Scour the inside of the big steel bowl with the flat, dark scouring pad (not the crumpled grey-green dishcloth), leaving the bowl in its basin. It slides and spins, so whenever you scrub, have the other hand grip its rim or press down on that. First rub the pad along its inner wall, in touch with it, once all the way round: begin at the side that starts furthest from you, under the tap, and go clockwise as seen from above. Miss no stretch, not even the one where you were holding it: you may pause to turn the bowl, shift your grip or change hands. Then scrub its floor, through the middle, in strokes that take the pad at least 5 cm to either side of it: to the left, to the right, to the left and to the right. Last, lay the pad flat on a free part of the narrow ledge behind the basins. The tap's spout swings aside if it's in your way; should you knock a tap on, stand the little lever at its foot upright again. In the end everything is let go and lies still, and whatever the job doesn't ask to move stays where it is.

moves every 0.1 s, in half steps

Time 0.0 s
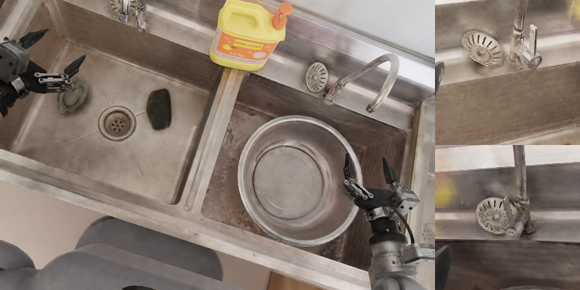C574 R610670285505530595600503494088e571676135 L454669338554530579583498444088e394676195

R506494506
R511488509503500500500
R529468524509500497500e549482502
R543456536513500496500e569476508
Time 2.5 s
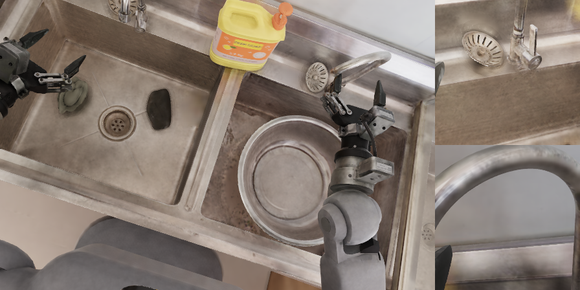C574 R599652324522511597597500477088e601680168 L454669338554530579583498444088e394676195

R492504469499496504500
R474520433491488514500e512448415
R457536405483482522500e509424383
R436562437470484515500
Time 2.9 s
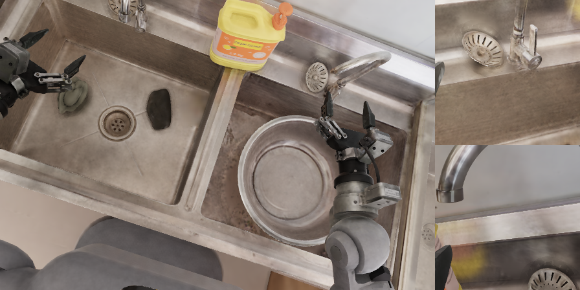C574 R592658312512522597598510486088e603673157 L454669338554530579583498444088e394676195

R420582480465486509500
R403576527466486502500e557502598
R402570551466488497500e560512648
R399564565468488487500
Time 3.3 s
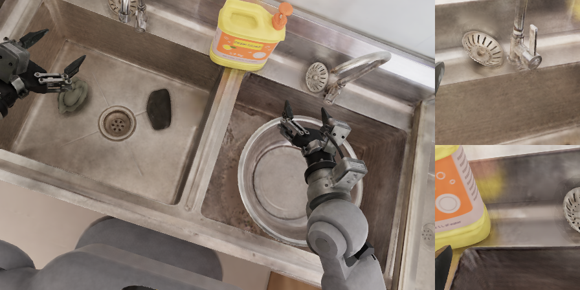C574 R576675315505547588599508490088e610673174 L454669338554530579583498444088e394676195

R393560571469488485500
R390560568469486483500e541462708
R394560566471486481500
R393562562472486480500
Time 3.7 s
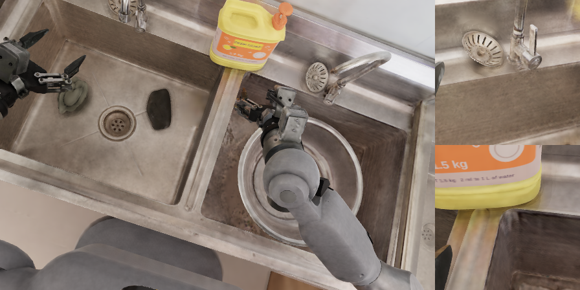C574 R558688326505564577600498495088e616670208 L454669338554530579583498444088e394676195

R390564556471488481500e461462680
R392568547471488481500
R395570544473486481500
R392582532475486486500e428472618
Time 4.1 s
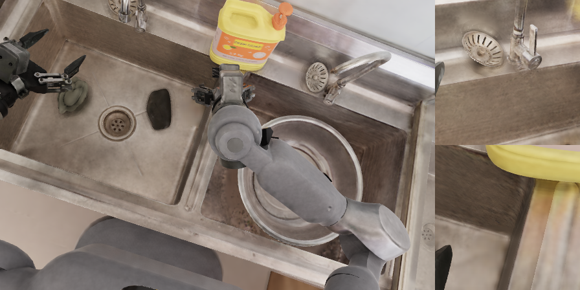C574 R533704335507579561599486508088e603665241 L454669338554530579583498444088e394676195

R399584525476488487500e424470605
R405592517478490488500
R408596514480490491500
R414608506483492500500e427504543
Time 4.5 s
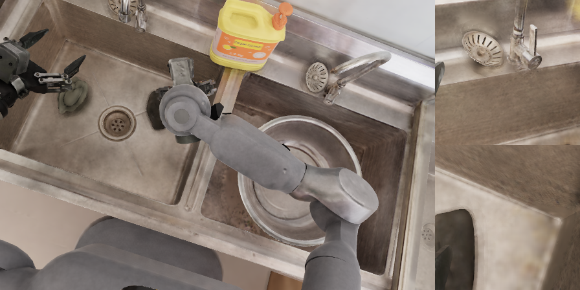C574 R513722339507587549597482518088e588663256 L454669338554530579583498444088e394676195

R422614503486496503500e437504533
R442622501493500507500
R448626498498502516500
R472620488500506520500
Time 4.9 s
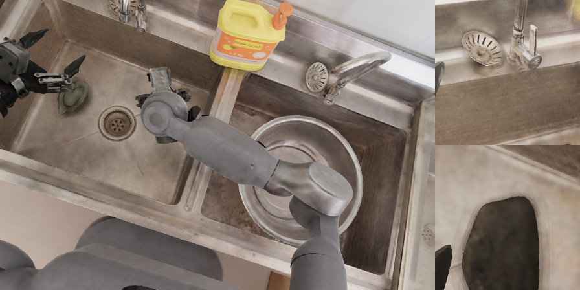C574 R500744340499588547598492519088e579667258 L454669338554530579583498444088e394676195

R487606487503508520500e507522479
R500568492503506514500e513502490
R511538495501502504500
R507512502
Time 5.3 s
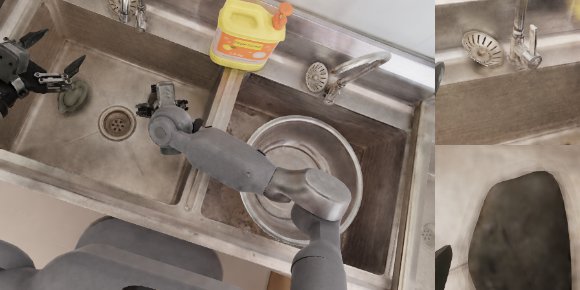C574 R499756339492587549599500516088e580669255 L454669338554530579583498444088e394676195

R503504500
hold
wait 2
R500508500501504501500
R499514499
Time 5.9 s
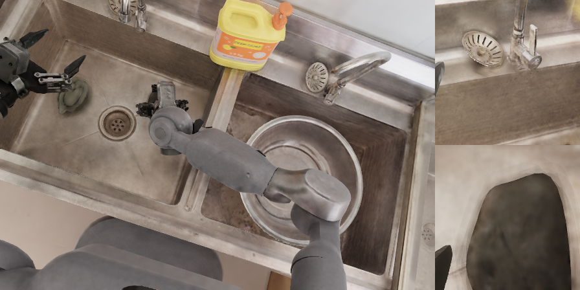C574 R500757339493587550599500514088e580669255 L454669338554530579583498444088e394676195

R499516496500504500500
R496514496
R494514497500504500500e491500506
R497514497e494498506
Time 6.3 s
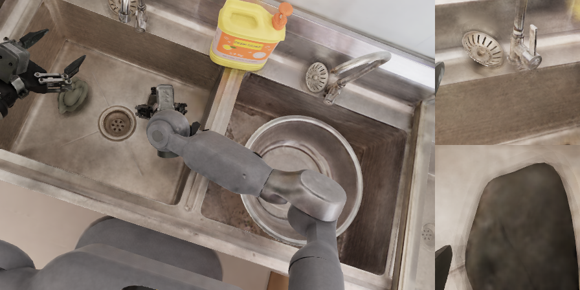C574 R499760338494587550599501512088e579670255 L454669338554530579583498444088e394676195

R497514500500504500500
R499512501501506501500
R496512499
R497514497
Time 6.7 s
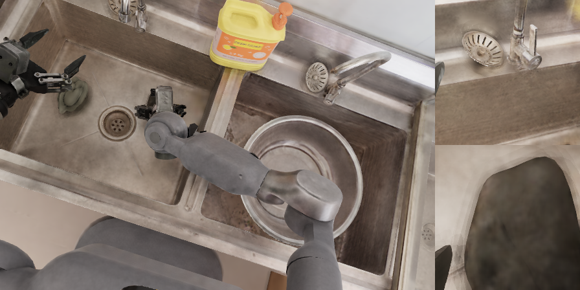C574 R499761338495586550600501509088e578671255 L454669338554530579583498444088e394676195

R499516499
R499514499
R499514499500502500500
R499514499
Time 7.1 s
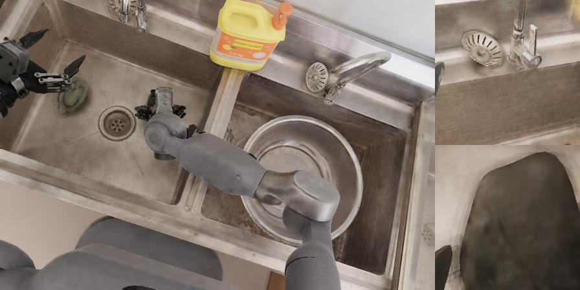C574 R499764339495586551600501508088e576672254 L454669338554530579583498444088e394676195

R497516497
R499514499500500497500
R499514499
R499514499
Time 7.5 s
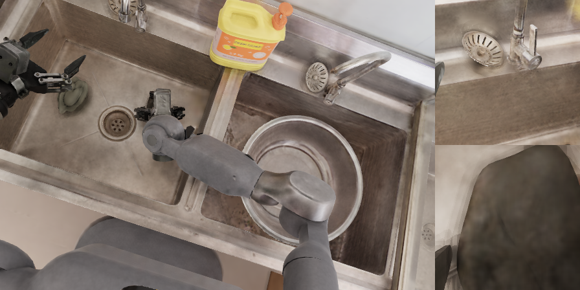C574 R499767339496586551600500508088e575673254 L454669338554530579583498444088e394676195

R500516497
R500500500
R500500500
hold
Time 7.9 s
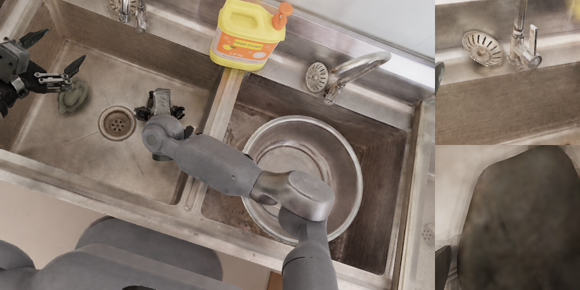C574 R499767339496586551600500508088e574673254 L454669338554530579583498444088e394676195

hold
R500496500
R499492499
R497494500501500501460
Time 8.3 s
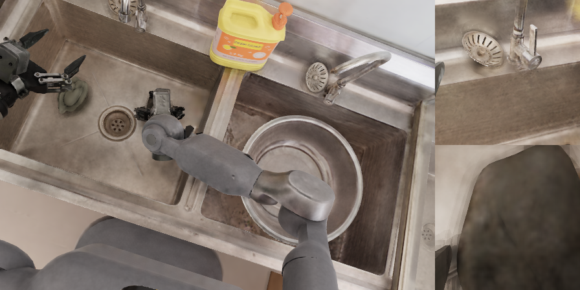C574 R498766339496586551600500508084e574673254 L454669338554530579583498444088e394676195

R499494501501500501460
R501496501500500500460
R500500500500500500460
R500500500500500500460
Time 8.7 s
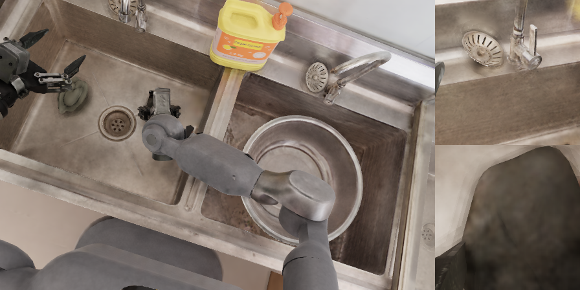C574 R498766339496586551600500508069e575673254 L454669338554530579583498444088e394676195

R500500500500500500460
R500490500501498499490
R500480500501496499490
R501438501504484499490 L507504499497500497500e472474500
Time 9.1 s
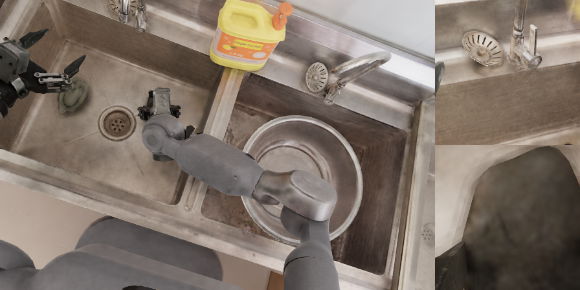C574 R498763338495586551599499511069e577671255 L454669338554530579583498444088e394676195

R506402503509472497490 L516510496493500496500e465466501
R517372503513464493490 L545532484480500491494
R523364497514460492490 L571542476471500484494
R533362493514458489490 L597540467463500483490e470492546
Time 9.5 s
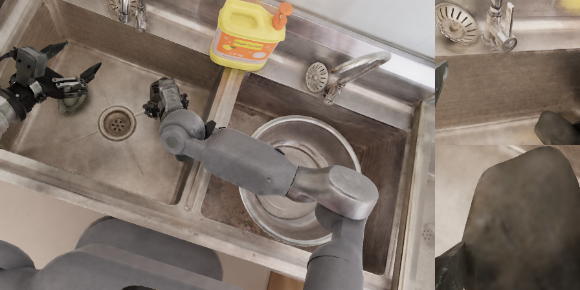C574 R502740337485582555593493535069e592658256 L463676335555538574583482448083e390674200

R541366491514456486490 L604542466459500484493e425454578
R554372487516454485490 L608544453455504494490
R562376481514454483490e591364481 L605542451452502497493
R578386474513456479490e587350469 L607530446455504502490e469480664
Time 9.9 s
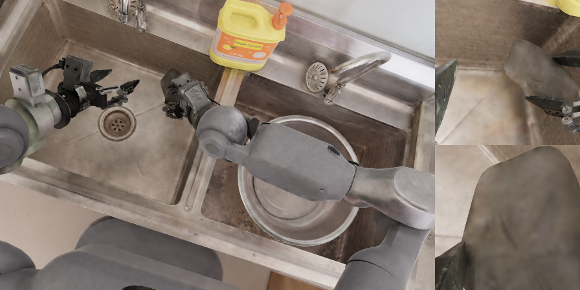C574 R511716333475580555576480562069e610636252 L483685326557557559582460459072e379668222

R587390474514454475490 L607524444455506505493e493484680
R598408466510452470490 L604518443457506508490
R605418465509454469490e555350427 L604516443459506509492
R614434459508454468490 L604516441462506509489e584522661
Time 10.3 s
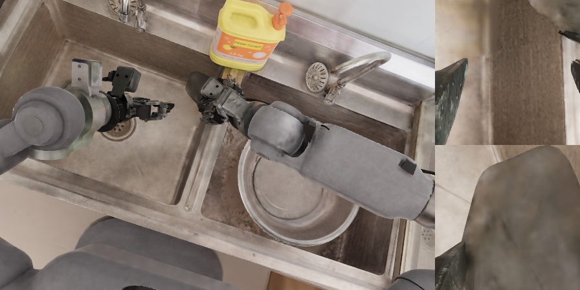C574 R529700325472581551544463582069e622609240 L503691314555576535584453472061e386670255

R618446455506454466490 L603514439462506509493e594512646
R622468448502454465490 L597522436463504511490
R622480448499454465490e515416415 L598524438466502511493
R622500445493454465490e510438427 L596532432467502509490e586472606
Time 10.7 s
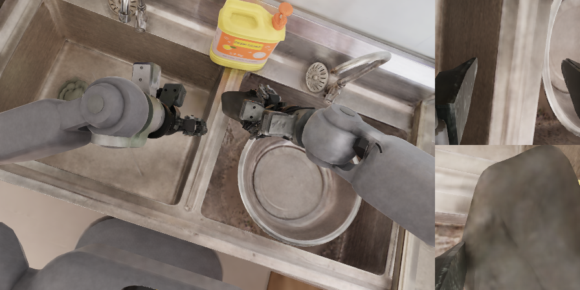C574 R552695314475587542502457590069e628591224 L523695300550586512586452484051e407673278

R622512445493454465490 L589536436470500512493e581458597
R618528449492454469490 L586548436473496515490
R614542445491454470490 L587552435476494515493
R610558446489454472490 L580564433479490515495e598494541
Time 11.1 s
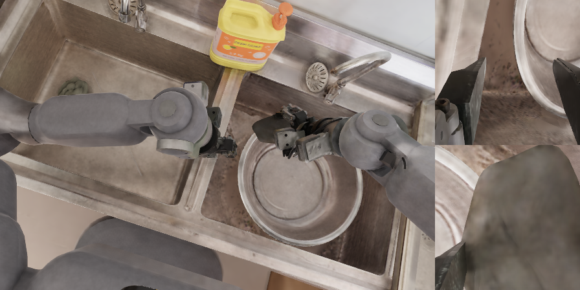C574 R574701303483594529461466586069e629587214 L541704286542591497591458497041e425669292

R601568446486454474490e513524482 L574568439480488517500
R593580449486452480490e513536493 L566580444486484520500
R583592453487452484490 L560590450491480523500e599506510
R570596457490456487490 L542586460497480523500e580494511
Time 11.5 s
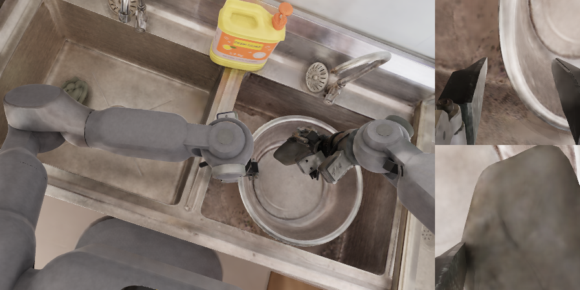C574 R590714295489598518431479570069e631591213 L553718276532594492594469510040e443671295

R559596460492458491490 L529578478503482520500
R537568472493472496490 L513550490503488511500
R521542482494488497490e504524507 L504528493501494507500e520478517
R507516496e503516500 L501512499e508474520
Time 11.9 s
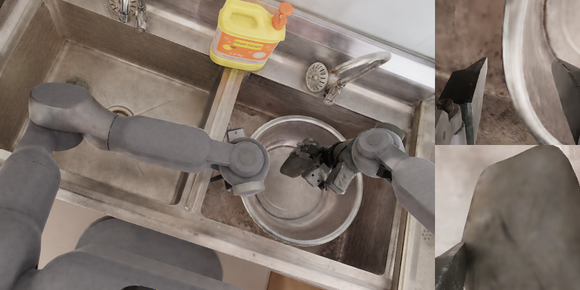C574 R598728289490599512417485554069e631595216 L557729272524597495596477519040e452669296

R500504500 L501504504
L500502503
hold
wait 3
R498506510494492497490 L503508500503500497500
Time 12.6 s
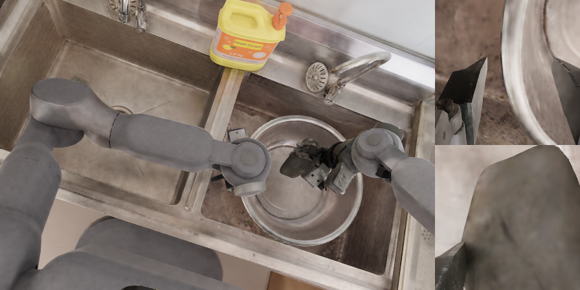C574 R598728290490599511417486553069e631596218 L558729273524597497595477519040e453667298

R494512520492484494490 L504514501507498496500
R490520530493454487490 L503534497511498495500e496486510
R485528528492428483490 L503548494513500493500e496486510
R484528515496418484490 L496552499510500496500
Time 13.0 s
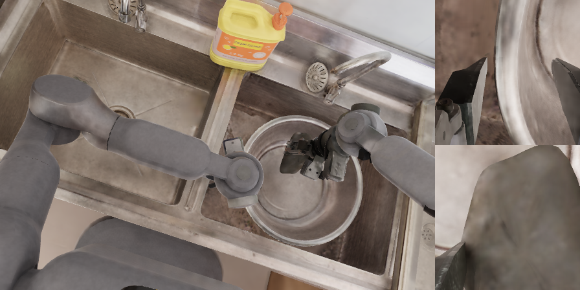C574 R597732295497600504402496519069e626596230 L559736273529596504594471518040e452666298

R486524505503416489490 L496548499
R490522490506416492490 L497532497501500501495
R489520483506414492490e487484515 L496520499500500503495e504494504
R493518482506416492490e480468522 L500506497500500500461e504488510
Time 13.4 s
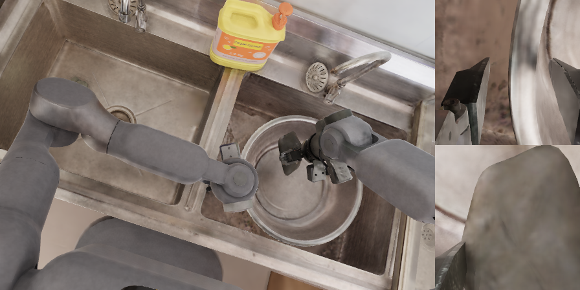C574 R595736296501600509410505457069e624595234 L559741273529596505594471518031e452667298

R502518479506416489490 L499502501500500500463
R507516485509416489490 L500500500500500500474
R506518486509416489490 L499500499500500500486
R510518490509416486490e470470529 L494500497504504501486
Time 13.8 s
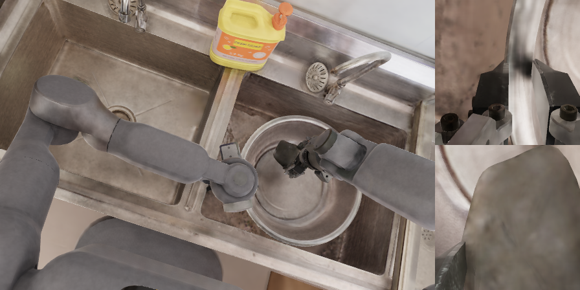C574 R596739295501598518452517414069e620590238 L559741273529595506594470517014e452666299

R511520495509416486490e467474535 L490500496507508504486
R514520503509416483490 L483500491515516507490e520470517
R518522510510418482490 L476502487520522509490e527464522
R518524527512420480490 L478502486517520509490
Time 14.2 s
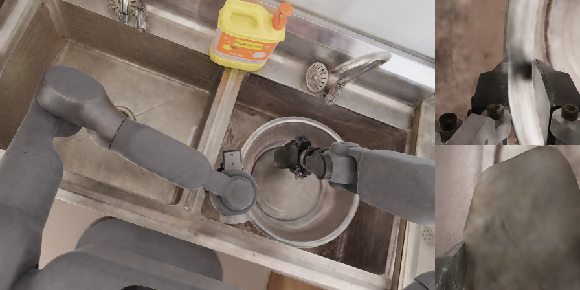C574 R597743299498596528513528405069e613587246 L557741273527595514596472505015e455661301

R518528533509420477490 L482502487510514507490
R512524536505432479490e424502577 L489502489504508504490
R509520535504446482490e415502579 L492502489
R510512524503464486490 L493502490
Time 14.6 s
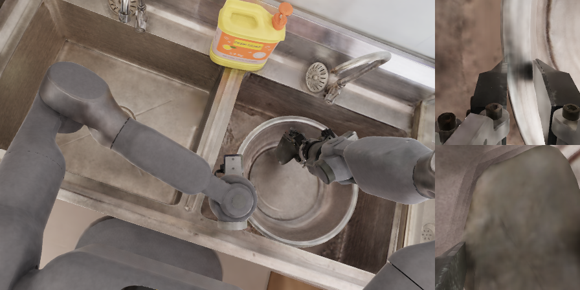C574 R597746307497595532556528422069e601587259 L556741273526595517596474500016e457659302

R511510509499482490490 L495502489
R507504502499494496490e470500521 L495504489
R504502501e477498517 L496502490e504492504
R506500500 L496502493e504492504
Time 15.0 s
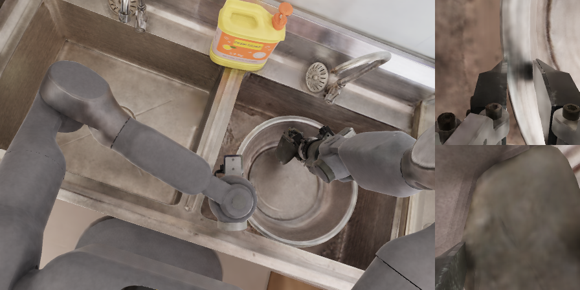C574 R598747307498595532561526425069e596587262 L555741272526595517597474500016e457659303

R506500500 L496502493
R506500500 L497502491
R506500500 L497502491
L497502491
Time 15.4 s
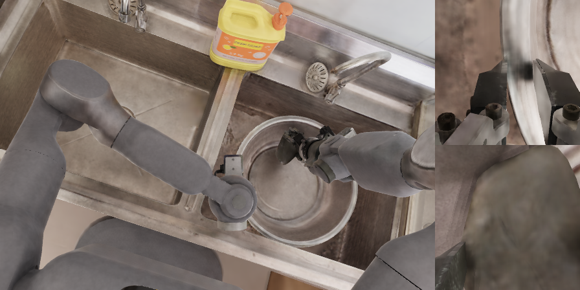C574 R598747307498595531561526425069e596587262 L555740272526595517597474500016e457658303

L497502491
L497502491
L497502491
R500500506 L496502493
R501498510 L496502493
R501498510 L497502491
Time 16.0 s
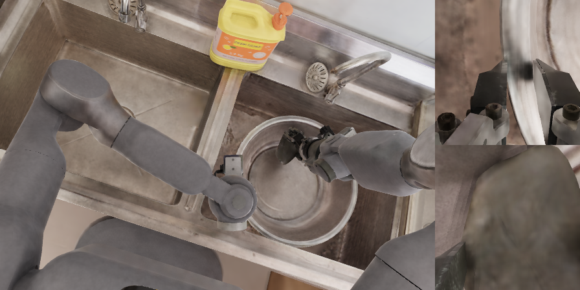C574 R598747307498595531561526425069e596587263 L555741272526595517597474500016e457658303

R503498509e489500508 L497502491
R503498509e489500508 L497502491
R503498509 L497502491
R503498509 L497502491
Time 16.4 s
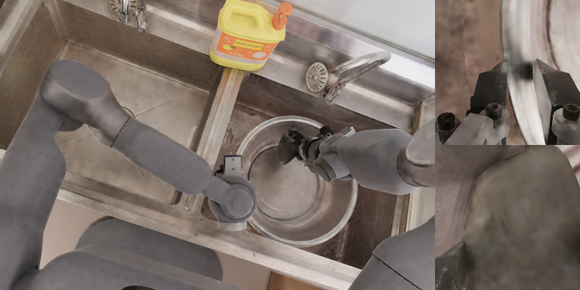C574 R598748307498595531561525425069e594587264 L555741272526595517597474500016e457658303

R503498509 L497502491
R503496509 L497502491
R503496509 L497502491
R517496506500498497490 L497502491
R531494503499500496490 L497502491
R558492497493502493490 L497502491
R575488491490504493490 L496502493
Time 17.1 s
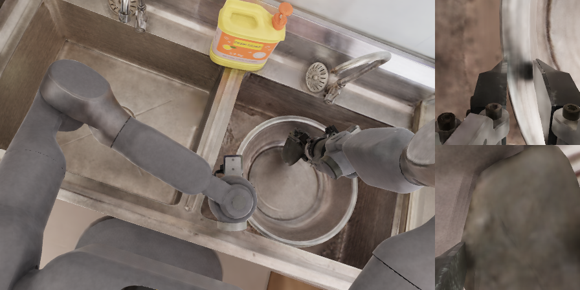C574 R604747306500596527561521424069e594587263 L555741272526595517597474500016e457658303

R572484488492506494490 L497502494
R562480487492510494490 L499502493
R558482477496514496490 L497502491
R560486467497516497490 L496502493
